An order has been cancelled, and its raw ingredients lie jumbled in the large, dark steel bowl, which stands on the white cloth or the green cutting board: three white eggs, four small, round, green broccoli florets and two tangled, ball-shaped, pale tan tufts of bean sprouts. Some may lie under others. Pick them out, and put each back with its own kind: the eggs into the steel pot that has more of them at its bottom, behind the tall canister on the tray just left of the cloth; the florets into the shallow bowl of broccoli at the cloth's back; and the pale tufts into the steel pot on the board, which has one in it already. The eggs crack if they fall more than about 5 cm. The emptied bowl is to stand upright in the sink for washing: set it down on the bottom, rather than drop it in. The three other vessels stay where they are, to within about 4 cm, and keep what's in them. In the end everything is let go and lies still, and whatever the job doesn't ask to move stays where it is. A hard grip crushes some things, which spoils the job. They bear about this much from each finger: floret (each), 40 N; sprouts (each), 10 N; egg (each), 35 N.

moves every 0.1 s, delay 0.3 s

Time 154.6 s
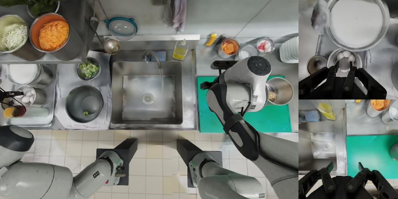C583 R571693286500600500600500499088e572577176 L276714287501597524599496510041e373604217

L499515499500514506490
L498516498499515506490
L498515498499513506490
L498515498499508505490
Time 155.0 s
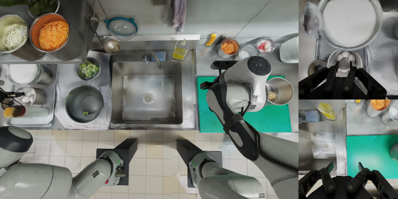C583 R571693286500600500600500499088e572577176 L276715288503597525600499495041e372604216

L497515498499504504490
L497515498498502503490
L497515499498501503490
L497515500498500503490
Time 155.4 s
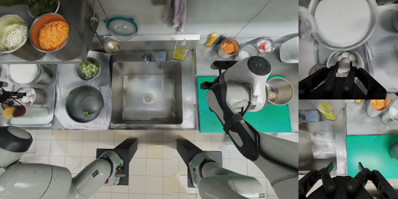C583 R571693286500600500600500499088e572577176 L277718288503597526598502482041e371605216

L496515500499500503490
L496515500499500503490
L496516500499500503490
L496515500
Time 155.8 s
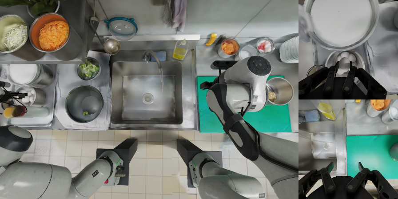C583 R571693286500600500600500499088e572577176 L277720288503597526598502481041e370606217

L496515501
L496515501
L496514502
L496514502
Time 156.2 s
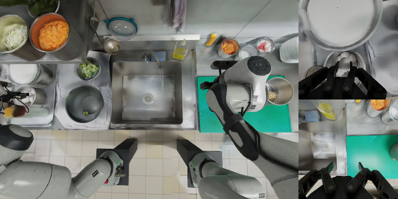C583 R571693286500600500600500499088e572577176 L277723289503597525598502481041e370607218

L495515502
L495514503
L495515503
L495515504
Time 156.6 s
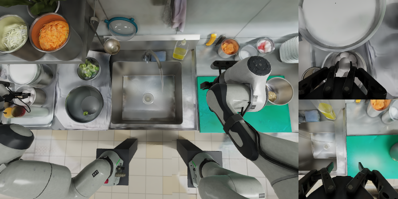C583 R571693286500600500600500499088e572577176 L277725289502597525598502481041e369608218

L494514504
L494514504
L494514505
L494514505
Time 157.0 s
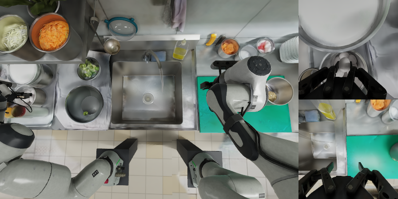C583 R571693286500600500600500499088e572577176 L277728289502597524598502481041e369609219

L494512504
L493509504
L493507503
L493506503
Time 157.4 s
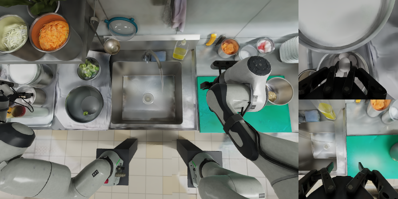C583 R571693286500600500600500499088e572577176 L278730290502597524598503481041e368610220

L494505503
L494506503
L495505503
L496504502
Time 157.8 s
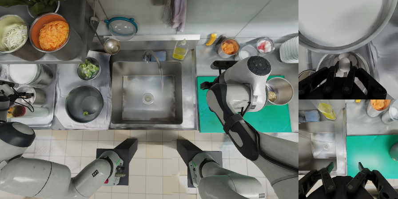C583 R571693286500600500600500499088e572577176 L277731290502597524598503481041e368611220

L498502502
hold
hold
hold
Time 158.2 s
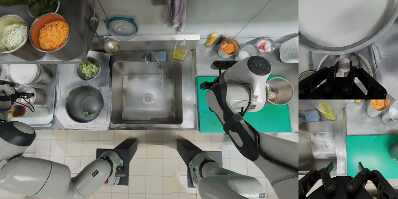C583 R571693286500600500600500499088e572577176 L276732290500597524598504481041e367612220

hold
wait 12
L501499499500500500514
L501499499500500500506
L501499499500500500506
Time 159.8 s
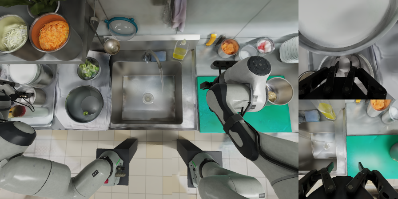C583 R571693286500600500600500499088e572577176 L276732291500597525598505481041e367612221

hold
L501489496
L501479493
L501459488
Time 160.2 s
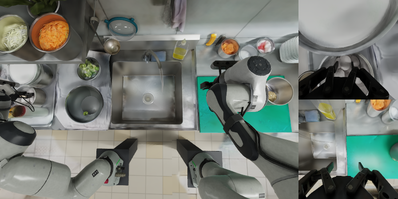C583 R571693286500600500600500499088e572577176 L276732291500597525598505481048e367612220

L502443481
L504426474
L506415468497500499500
L520420468496500499500
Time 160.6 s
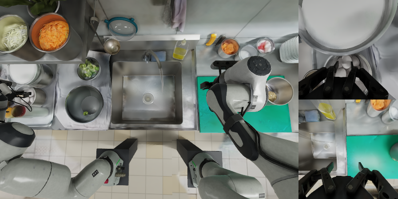C583 R571693286500600500600500499088e572577176 L275726291499596526598506481047e369609219

L534430469496499500500
L555456476495499500500
L571478482495499500500
L582498485495499500500
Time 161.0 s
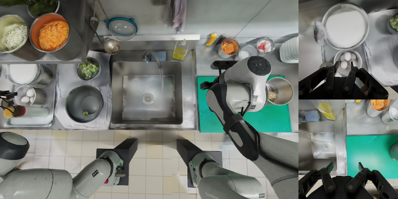C583 R571693286500600500600500499088e572577176 L276700286501596528598505480047e376598211

L583509485495498501500
L583517478492500503500
L583521472488503504500
L583526465486505505500
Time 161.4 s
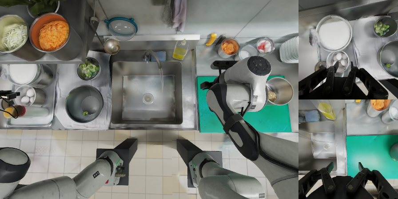C583 R571693286500600500600500499088e572577176 L295691285503596528598503479047e388587202

L582528462485507505500
L581531460485507505509
L579531459485508505509
L577531460486508505509
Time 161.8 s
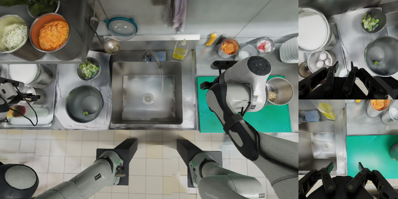C583 R571693286500600500600500499088e572577176 L321698279504599517597501474047e399581195

L576531461486508505500
L571532463486508505500
L566533465486509505500
L549538471490506505500
